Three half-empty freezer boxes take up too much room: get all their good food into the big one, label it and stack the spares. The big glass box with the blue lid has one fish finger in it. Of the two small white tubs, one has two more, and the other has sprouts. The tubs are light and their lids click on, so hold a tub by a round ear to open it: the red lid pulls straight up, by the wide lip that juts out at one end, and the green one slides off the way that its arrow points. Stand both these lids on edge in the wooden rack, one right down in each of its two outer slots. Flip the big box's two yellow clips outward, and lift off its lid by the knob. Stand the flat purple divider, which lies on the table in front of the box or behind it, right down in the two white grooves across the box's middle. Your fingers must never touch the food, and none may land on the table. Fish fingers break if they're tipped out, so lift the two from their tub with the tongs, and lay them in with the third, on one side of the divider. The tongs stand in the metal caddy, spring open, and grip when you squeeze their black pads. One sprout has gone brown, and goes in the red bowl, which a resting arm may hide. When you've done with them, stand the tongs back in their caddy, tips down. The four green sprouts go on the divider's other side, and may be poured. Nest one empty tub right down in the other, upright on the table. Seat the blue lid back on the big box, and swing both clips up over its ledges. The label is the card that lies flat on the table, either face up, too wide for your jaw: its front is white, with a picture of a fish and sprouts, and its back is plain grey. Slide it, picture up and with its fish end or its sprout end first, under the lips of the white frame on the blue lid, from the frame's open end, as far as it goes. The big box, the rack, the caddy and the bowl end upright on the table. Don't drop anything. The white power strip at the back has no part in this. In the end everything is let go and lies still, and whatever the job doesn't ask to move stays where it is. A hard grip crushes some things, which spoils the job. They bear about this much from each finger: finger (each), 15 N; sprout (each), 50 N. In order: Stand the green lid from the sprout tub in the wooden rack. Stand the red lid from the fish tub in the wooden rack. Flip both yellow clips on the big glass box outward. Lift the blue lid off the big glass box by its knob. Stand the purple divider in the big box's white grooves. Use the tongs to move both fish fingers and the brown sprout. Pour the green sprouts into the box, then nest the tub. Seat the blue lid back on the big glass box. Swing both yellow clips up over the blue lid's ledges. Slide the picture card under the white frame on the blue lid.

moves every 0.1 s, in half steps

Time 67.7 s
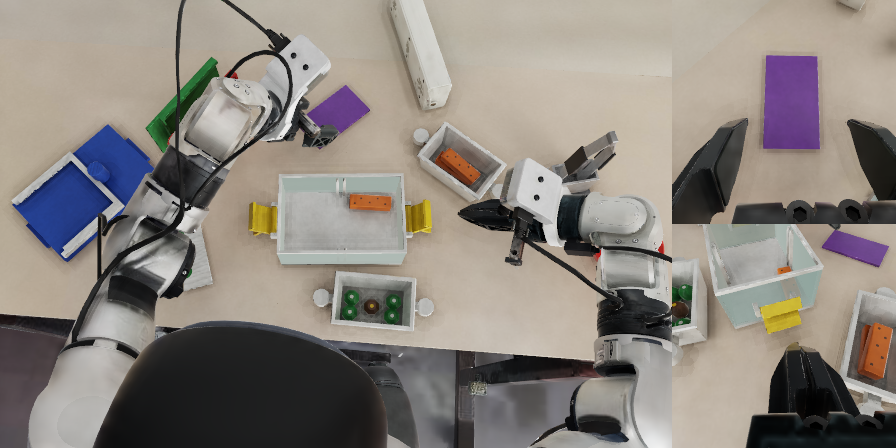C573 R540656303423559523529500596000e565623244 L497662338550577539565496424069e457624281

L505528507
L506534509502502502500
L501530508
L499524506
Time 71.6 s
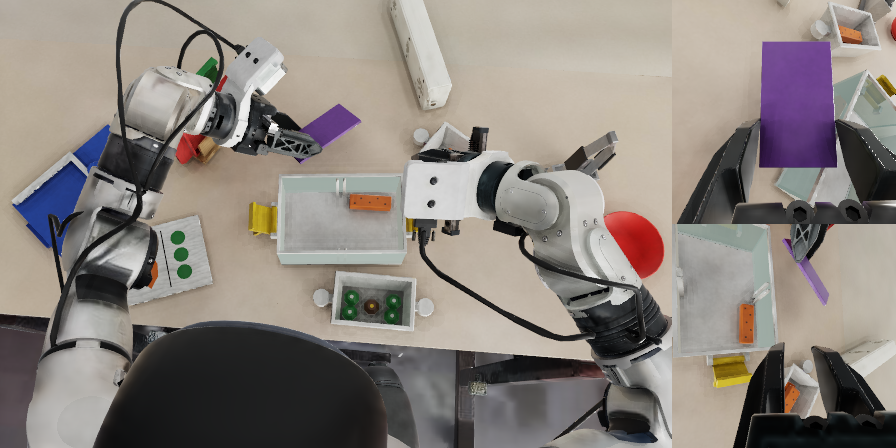C573 R522637310450572548502446584020e568615246 L495654324577563507549448430051e449620281

R463500521535492467500 L505452481487508472490
R464498523537492467500 L505456485489506476490
R466500523537494467500 L507464495497504482490
R466498523536494465500 L507470503502502487490
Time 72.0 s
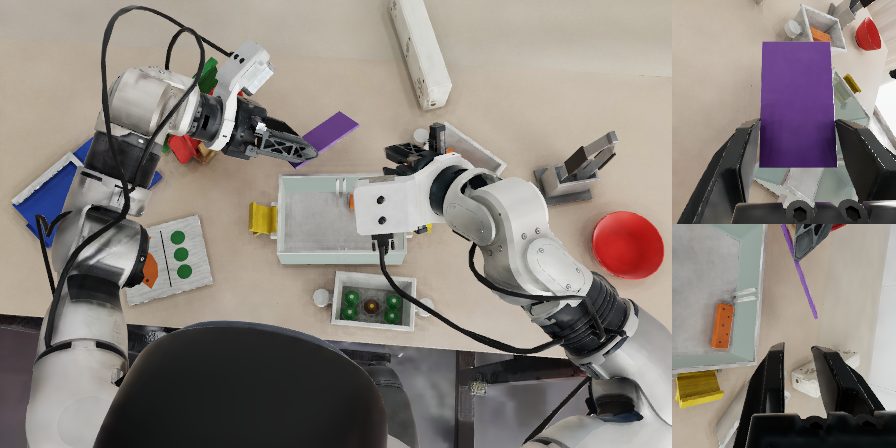C573 R515637313460570559486431571020e565615250 L495651320583555500542437434051e447620281

R464498523536494465500 L507474507506502491490
R467496522535494469500 L505476507509502492490
R479498518526496477500 L506476509509502494490
R483496515523496482500 L506476509509502494490
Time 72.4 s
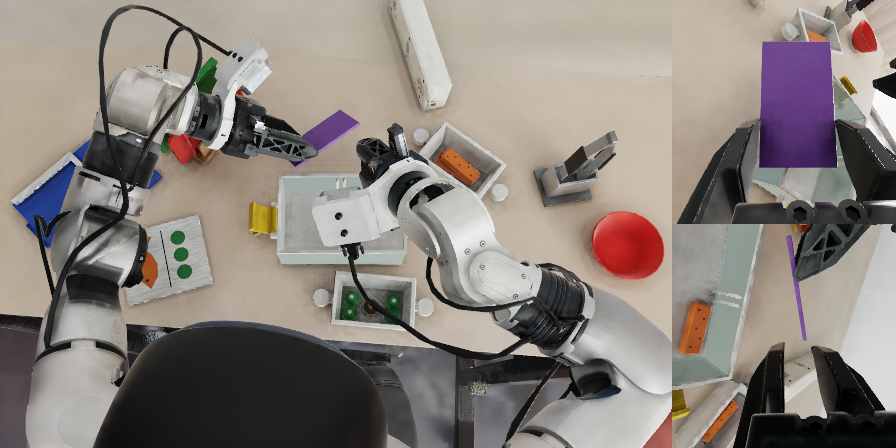C573 R509638315468565569471424559020e562615255 L495650321584554500541437434051e447619281

R484494515519496484500 L505482507507502495490
R482492513519496484500 L505488503
R484492513519496484500 L502492502
R486492513518498487500 L500496502
